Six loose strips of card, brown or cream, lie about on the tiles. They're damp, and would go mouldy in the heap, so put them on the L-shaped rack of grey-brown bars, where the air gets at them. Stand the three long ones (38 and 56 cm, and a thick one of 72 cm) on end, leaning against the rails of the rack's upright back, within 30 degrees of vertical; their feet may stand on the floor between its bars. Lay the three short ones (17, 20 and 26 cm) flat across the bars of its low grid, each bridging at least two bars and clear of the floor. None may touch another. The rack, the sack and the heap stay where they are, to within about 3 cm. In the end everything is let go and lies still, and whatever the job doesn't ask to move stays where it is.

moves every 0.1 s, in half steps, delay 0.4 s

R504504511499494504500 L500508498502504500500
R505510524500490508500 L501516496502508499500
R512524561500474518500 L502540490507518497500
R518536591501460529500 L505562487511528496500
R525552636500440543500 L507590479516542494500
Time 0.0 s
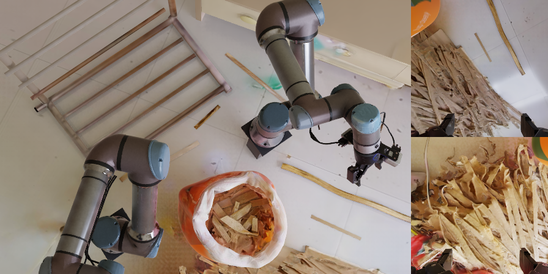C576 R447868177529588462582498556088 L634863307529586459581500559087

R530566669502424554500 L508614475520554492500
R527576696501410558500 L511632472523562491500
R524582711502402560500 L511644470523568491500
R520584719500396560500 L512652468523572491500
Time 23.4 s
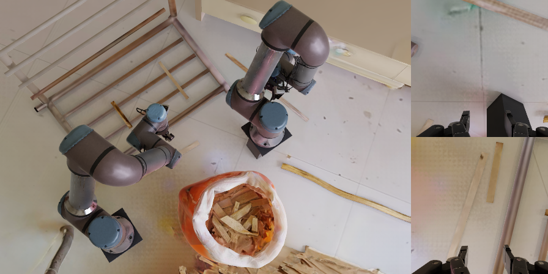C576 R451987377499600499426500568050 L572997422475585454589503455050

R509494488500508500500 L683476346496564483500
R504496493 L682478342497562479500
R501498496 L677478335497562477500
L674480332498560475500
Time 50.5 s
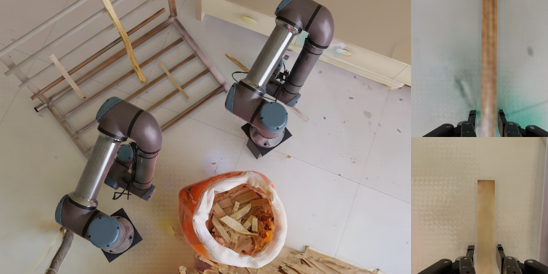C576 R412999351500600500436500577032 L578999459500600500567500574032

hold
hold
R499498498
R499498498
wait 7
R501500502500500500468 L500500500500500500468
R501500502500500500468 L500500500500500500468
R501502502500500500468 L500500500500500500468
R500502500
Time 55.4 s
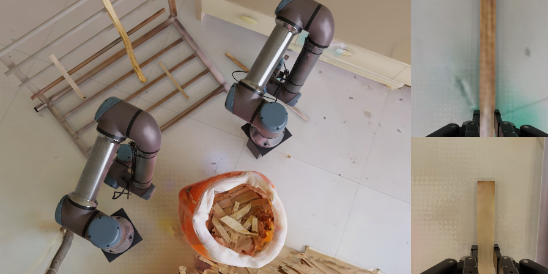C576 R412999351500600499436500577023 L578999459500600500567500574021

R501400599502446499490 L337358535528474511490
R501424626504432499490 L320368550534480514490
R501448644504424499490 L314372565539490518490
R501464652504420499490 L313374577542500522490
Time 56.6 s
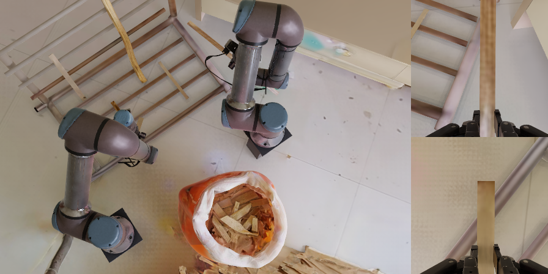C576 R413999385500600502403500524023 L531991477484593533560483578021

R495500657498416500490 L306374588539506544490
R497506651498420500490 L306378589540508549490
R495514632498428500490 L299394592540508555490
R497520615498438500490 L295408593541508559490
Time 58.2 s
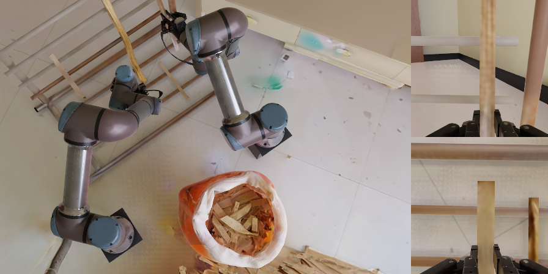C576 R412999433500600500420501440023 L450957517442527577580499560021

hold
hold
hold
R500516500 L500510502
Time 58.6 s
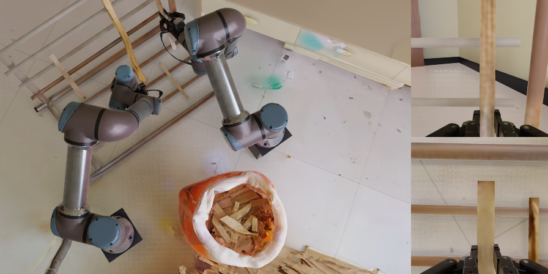C576 R412999433500600500420501440023 L448957517442525577580500560021

R500530500 L499522504
R500560500 L496548507
R500586500 L495572511496500499490
R500594500 L490584516495500497490
R500594500 L487590521493500496490
R500576500 L484578525489500493490
R500560500 L481566528488500491490
R500538500 L481548526490500491490
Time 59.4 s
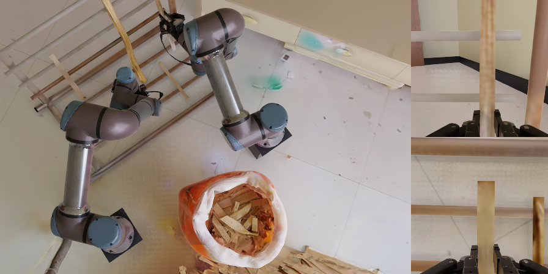C576 R412999433500600500420501440023 L448961518442525577580500560021

R500524500 L484532523491500494490
R500512500 L488520516493500494490
R502506500 L493512511
R501502502 L497506505
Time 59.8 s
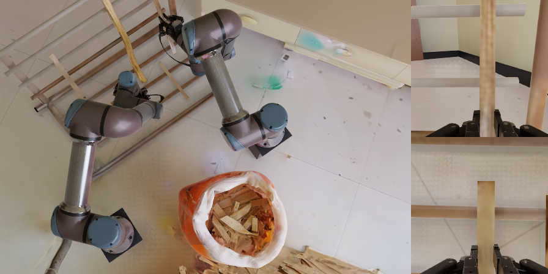C576 R412999433500600500420501440023 L446971521442529576580500560021

L497502503
hold
hold
L500496502
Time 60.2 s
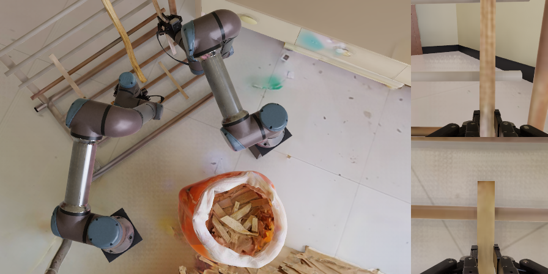C576 R412999433500600500420501440023 L444975523443533575580500560021

L500496500
hold
hold
hold
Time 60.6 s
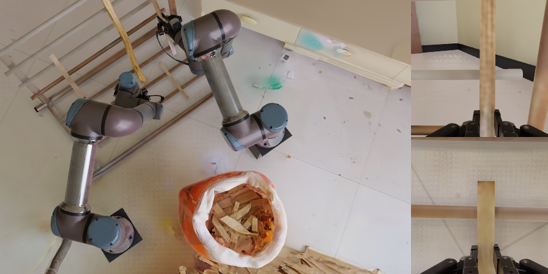C576 R412999433500600501420501440023 L444975523443534575580500560021

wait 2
R499500498500500502527 L500500500500500500528
R499500498500502502527 L500500500500500500528
R498490500500500502527 L506496493500500500528
R500478500500500500527 L512492484500500500528
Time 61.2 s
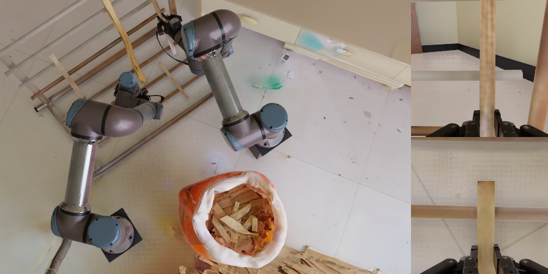C576 R412999433500600500420501440023 L444975523443534575580500560021

R500446500500500500521 L530482462500500500528
R501414502500500500505 L547474441500500500513
R501380502 L567462415
R500356502 L582454396
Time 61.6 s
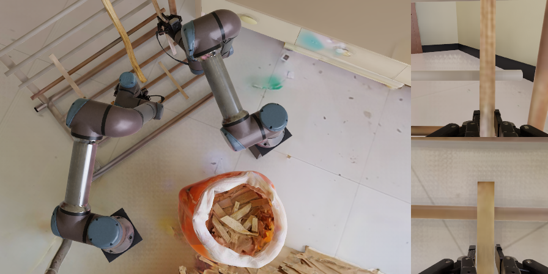C576 R412999433500600500420500440037 L444975523443534575580500560029

R500354500 L581452394
R500360500 L577454399
R499388498 L560464420
R499414498 L547472439
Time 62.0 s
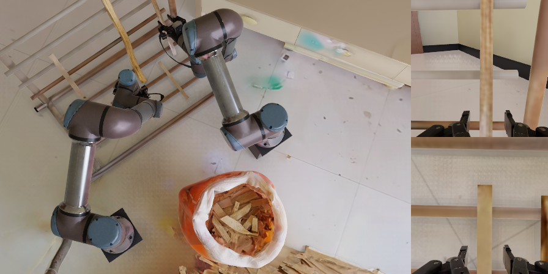C576 R412999433500600500420500440050 L449972516443534575580500560049

R500444498 L530482460
R500464500 L518488477
R500480500 L511494488
R500488500 L505498495
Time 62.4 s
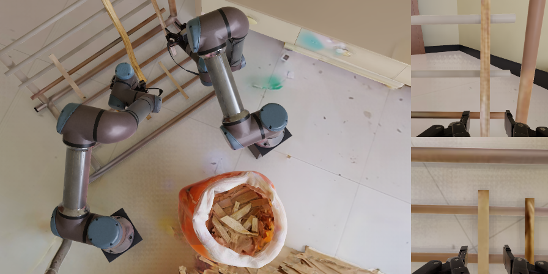C576 R412999433500600500420500440050 L458967504443534575580500560050

R500492500
R500494500
R500494500
R500496500
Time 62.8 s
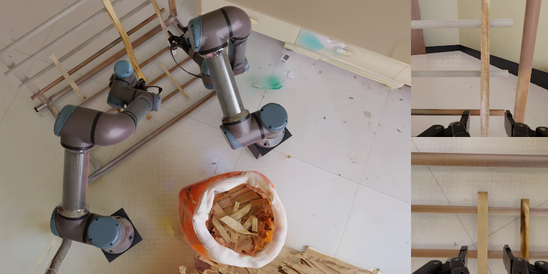C576 R412999433500600500420500440050 L461965501443534575580500560050

hold
hold
hold
hold
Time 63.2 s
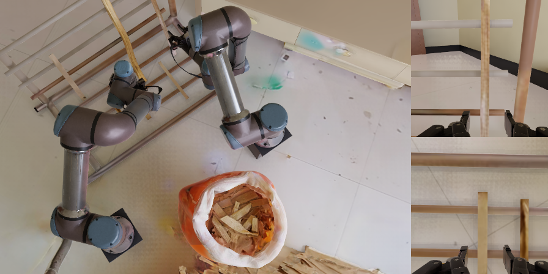C576 R412999433500600500420500440050 L461965500443534575580500560050

hold
hold
hold
hold
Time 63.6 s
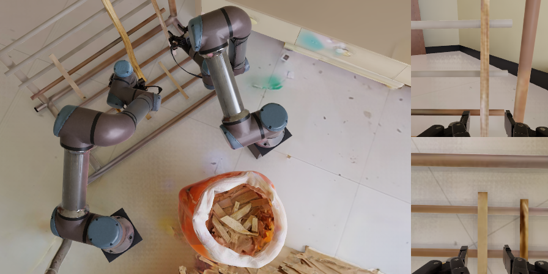C576 R412999433500600500420500440050 L461965500443534575580500560050

hold
hold
hold
hold
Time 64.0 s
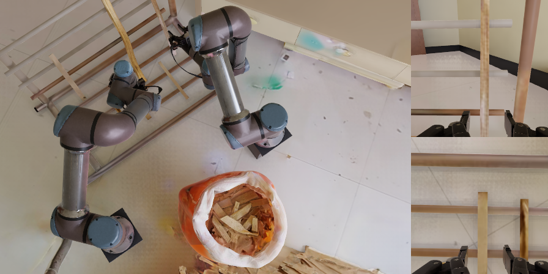C576 R412999433500600500420500440050 L461965500443534575580500560050

hold
hold
hold
hold
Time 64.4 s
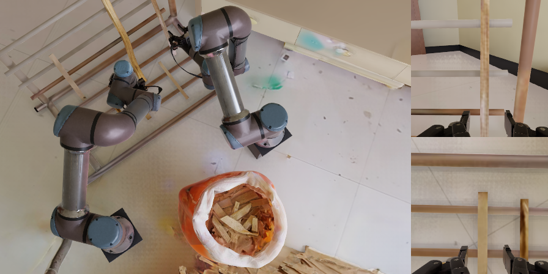C576 R412999433500600500420500440050 L461965500443534575580500560050

done
